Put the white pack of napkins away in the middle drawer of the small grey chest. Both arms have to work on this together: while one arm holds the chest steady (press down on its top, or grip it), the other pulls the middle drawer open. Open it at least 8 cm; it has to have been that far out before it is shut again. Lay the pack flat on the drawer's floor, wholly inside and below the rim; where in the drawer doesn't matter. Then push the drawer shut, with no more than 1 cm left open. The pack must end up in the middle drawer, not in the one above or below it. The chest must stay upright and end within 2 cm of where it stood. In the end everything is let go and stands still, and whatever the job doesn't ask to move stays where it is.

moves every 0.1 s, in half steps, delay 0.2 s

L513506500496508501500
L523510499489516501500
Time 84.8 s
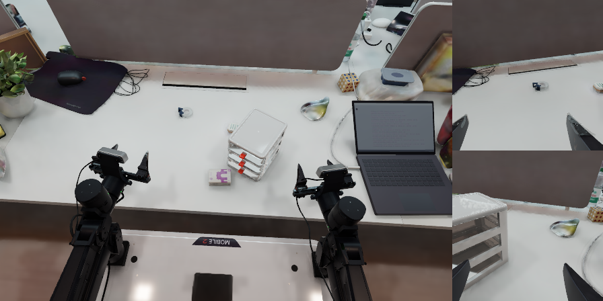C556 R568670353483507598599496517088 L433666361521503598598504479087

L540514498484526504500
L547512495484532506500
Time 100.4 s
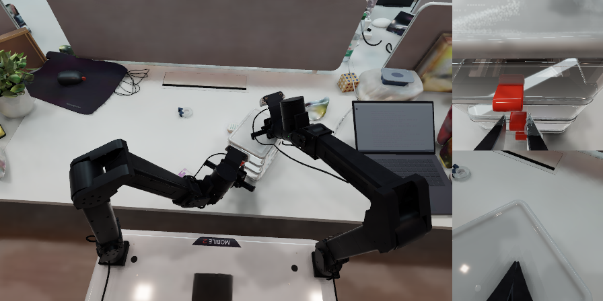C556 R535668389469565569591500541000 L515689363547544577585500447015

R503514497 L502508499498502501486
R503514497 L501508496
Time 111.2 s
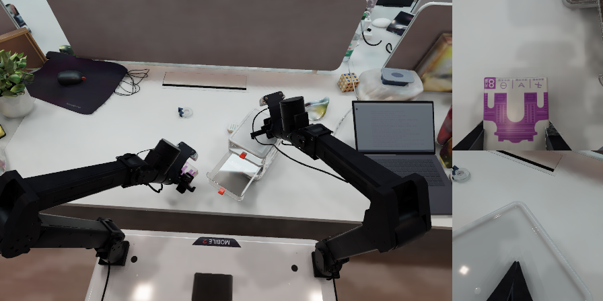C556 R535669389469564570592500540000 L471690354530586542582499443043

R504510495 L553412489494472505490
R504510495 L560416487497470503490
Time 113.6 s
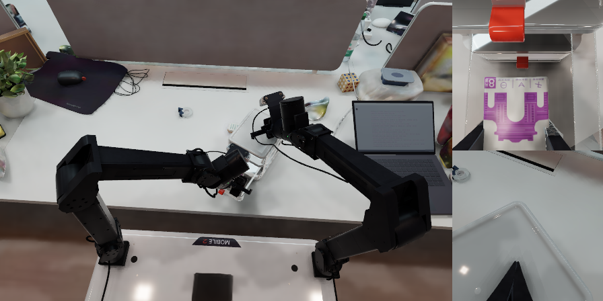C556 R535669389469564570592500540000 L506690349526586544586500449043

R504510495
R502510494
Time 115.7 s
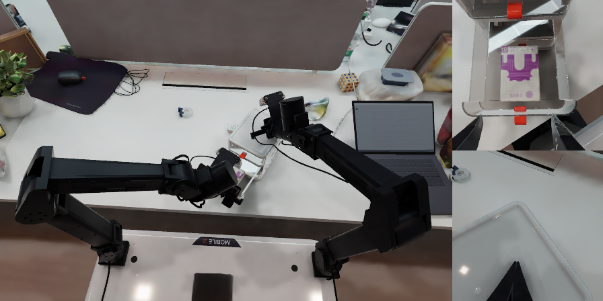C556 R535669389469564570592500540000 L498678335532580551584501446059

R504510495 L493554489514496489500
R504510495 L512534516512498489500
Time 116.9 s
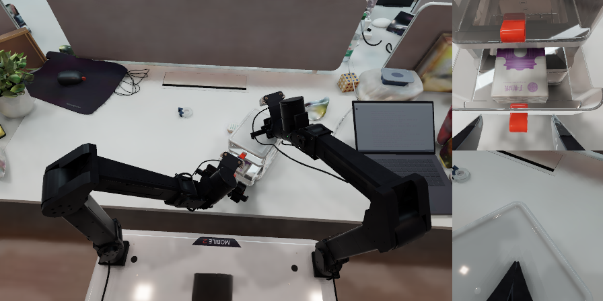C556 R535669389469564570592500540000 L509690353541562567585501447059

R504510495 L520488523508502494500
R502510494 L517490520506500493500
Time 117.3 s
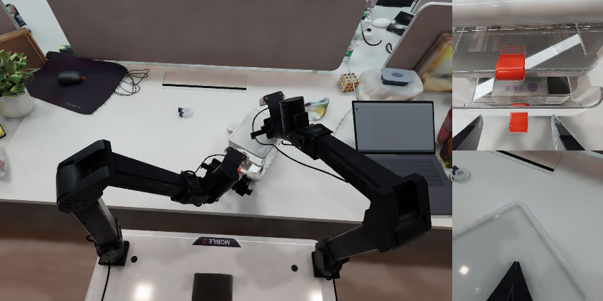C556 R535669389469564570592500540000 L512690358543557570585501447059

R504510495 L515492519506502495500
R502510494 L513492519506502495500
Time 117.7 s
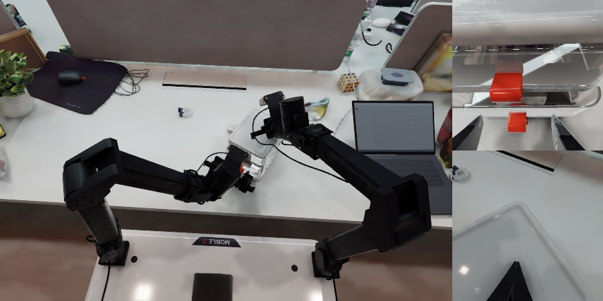C556 R535669389469564570592500540000 L514690361544555571585501447059

R502510494 L511492514
R504510495 L506492508
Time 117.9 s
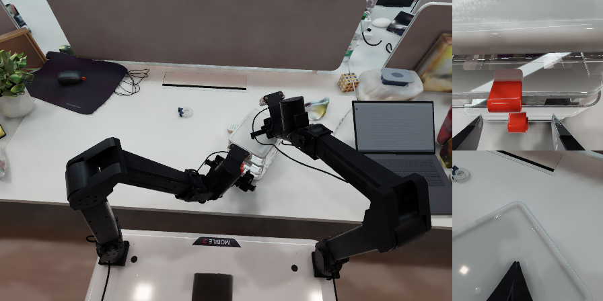C556 R535669389469564570592500540000 L515690362544554571585501447059

R504510495 L505492506
R502510494 L505492506
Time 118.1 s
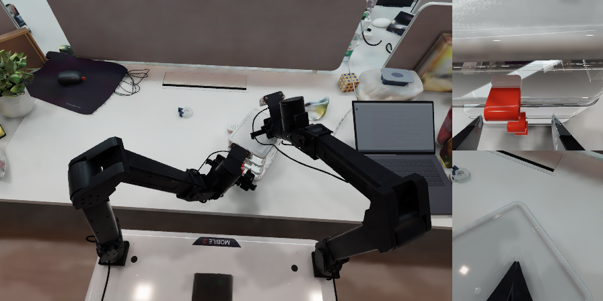C556 R535669389469564570592500540000 L515690363545554572585501447059

R502510494 L505492506
R504510495 L505492506
R502510494 L503494503
R504510495 L504494501
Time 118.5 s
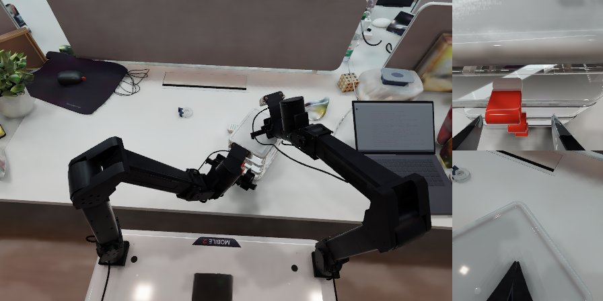C556 R535669389469564570592500540000 L516690363545553572585501447059

R504510495 L504496501
R504510495 L504496501
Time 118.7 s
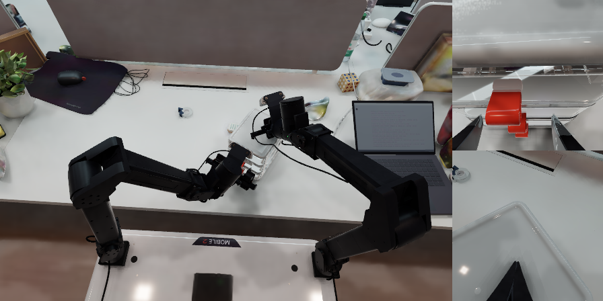C556 R535669389469564570592500540000 L516690363545553572585501447059

R504510495 L504496501
R502510494 L502496501
R502510494 L502496501
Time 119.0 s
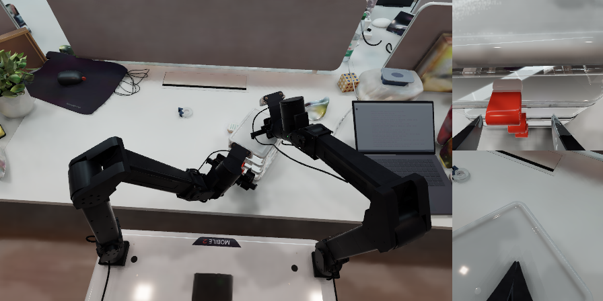C556 R535669389469564570592500540000 L516690363545553572585501447059

R504510495
R502510494
R504490495494498498514 L491494487501500498509
R504470493494498498506 L481488471501500498509
R507456483496498499539 L474490463499500502518
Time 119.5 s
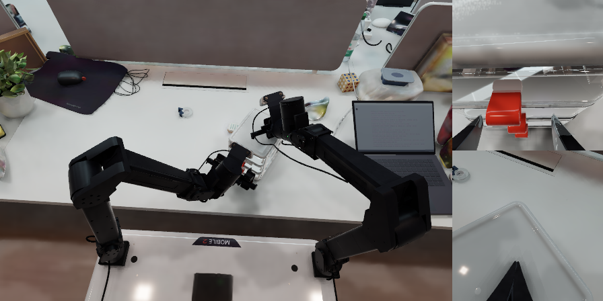C556 R535668389470565570592500540001 L516690363545552572585500447061

R509446484504500501535 L470500462498498506514
R505438489510500503525 L470508468496498507508
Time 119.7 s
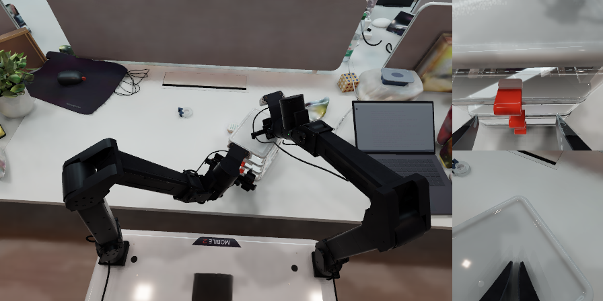C556 R536668386471570565591501540017 L515686360548550573584498446073

R504442495511500503506 L473510473496498507500
R502452499510500503500 L477512479498498508500
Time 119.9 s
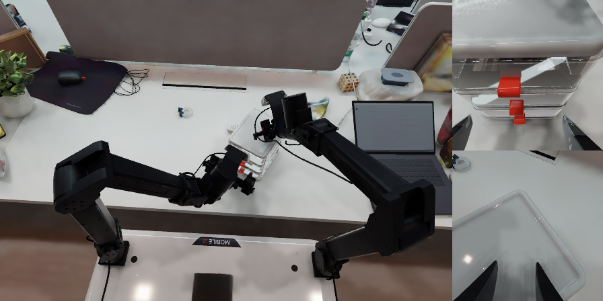C556 R537665384471570565591501540042 L513685357547550573584498446081

R501456498510500503529 L479512481498498508507
R500458500510500503529 L478512483498500508507
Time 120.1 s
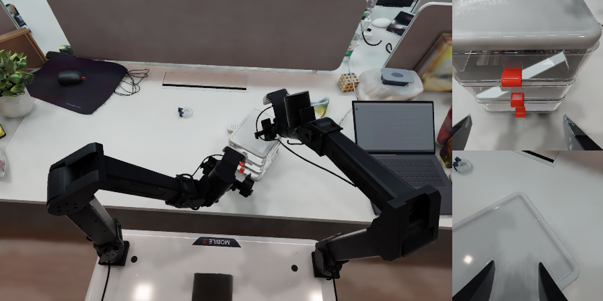C556 R538663383471570565592500540042 L512684356547550573584498446081

R500456500511500503517 L480512484498500508505
R500456500511500505500 L480514484498500508500
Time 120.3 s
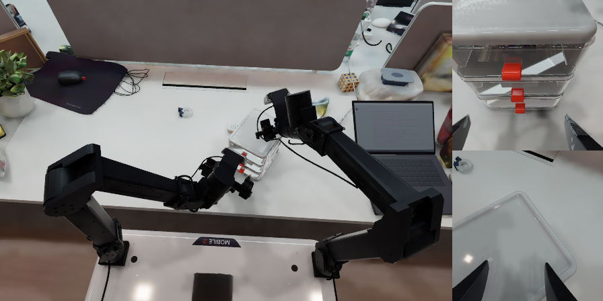C556 R538662382471570565592500540068 L511684355547550573584498446087

R501458498511498505500 L480514484498498508500
R500460500509498505500 L481512486498498508500
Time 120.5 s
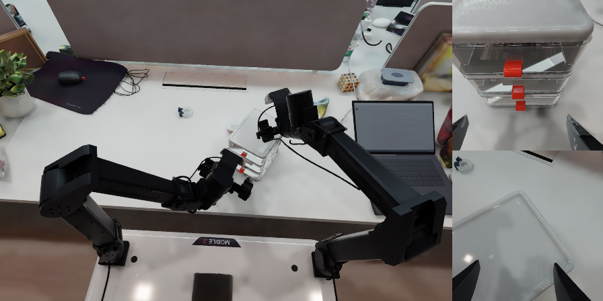C556 R539660381471570565592500540070 L511684353548550573584498446087

R497464503509498505500 L484514489498498508500
R496468507510500503500 L485516493498498508500
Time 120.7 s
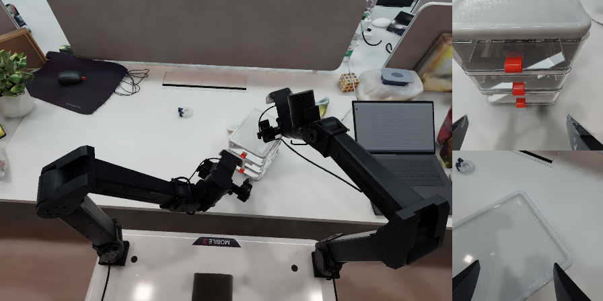C556 R539659381471570565592500540070 L510683353547550573584498446087

R495468509511500503500 L485516493498500508500
R495468509511500503500 L487516494498500508500
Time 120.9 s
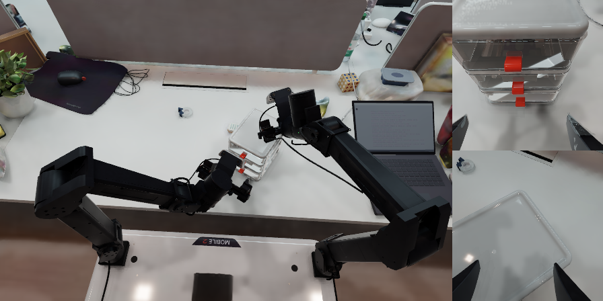C556 R539659380471571565592501540070 L510683352547550573584498447087

R495468509511498505500 L487516494498500508500
R495468509511498505500 L491512495498500506500
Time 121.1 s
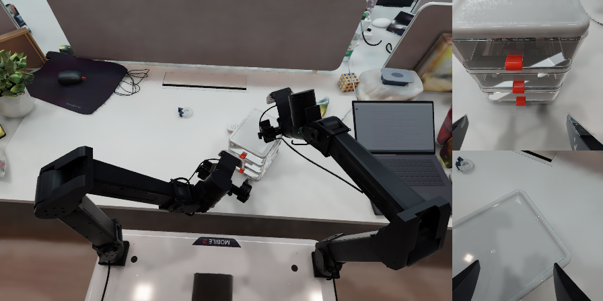C556 R539659380472571565592500540070 L510684352547550573585498447087

R495474509509498505500 L494508498
R496484507506500502500
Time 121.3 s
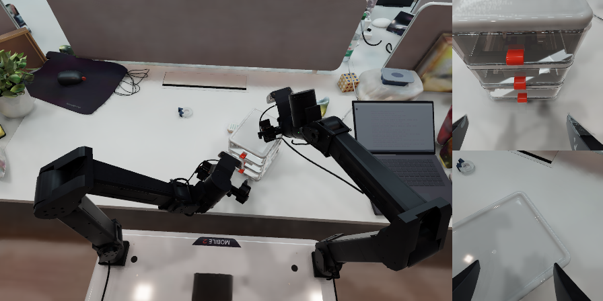C556 R539657381470569566592500540070 L509685352546552572584500446087

R499492504
R499496502
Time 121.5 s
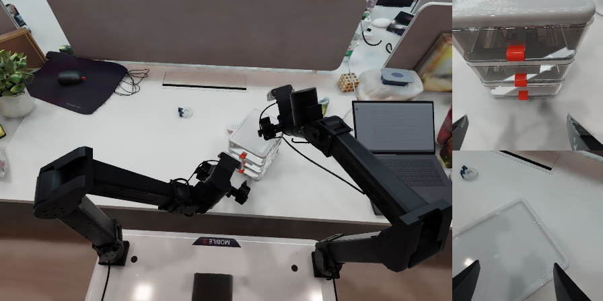C556 R538656381470568567591500540070 L508685352546552572584500446087

hold
hold
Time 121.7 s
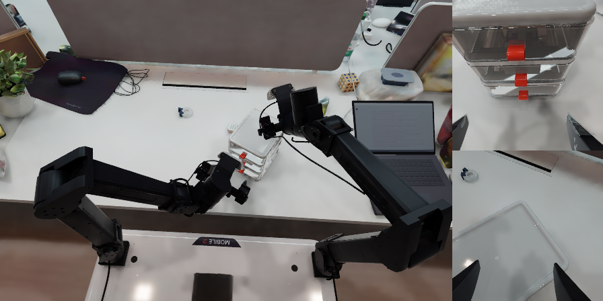C556 R538655381470567568591500540070 L508685352546552572584500447087

hold
hold
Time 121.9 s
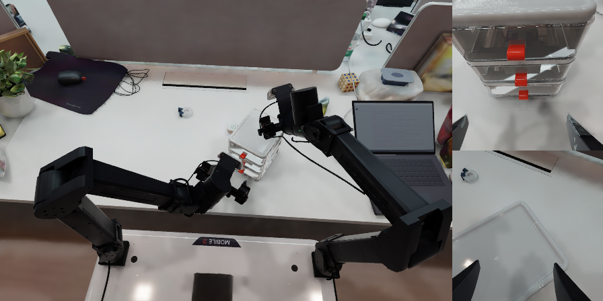C556 R538655382470567568592500540070 L508685352546552572584500447087

hold
hold
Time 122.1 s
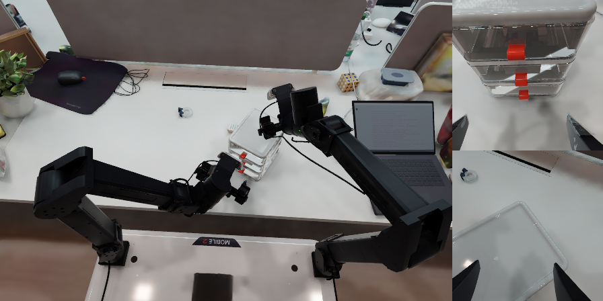C556 R538655382470567568592500540070 L508685352546552572584500447087

hold
hold
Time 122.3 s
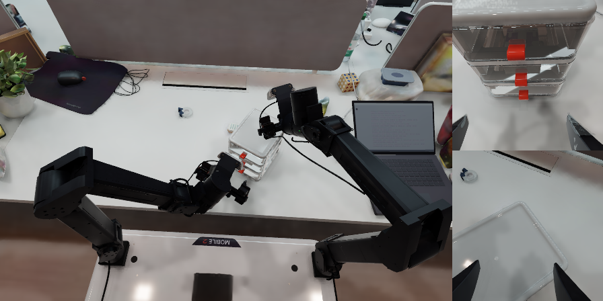C556 R538655382470567568592500540070 L508685352546552572584500447087

hold
hold
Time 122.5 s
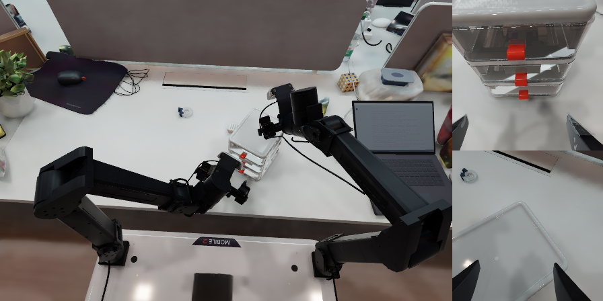C556 R538655382470567568592500540070 L508685352546552572584500447087

hold
hold
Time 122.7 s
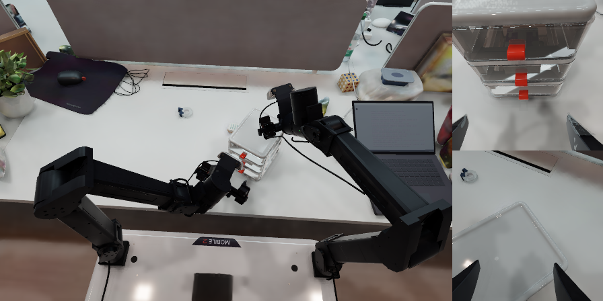C556 R538655382470567568592500540070 L508685352546552572584500447087

done
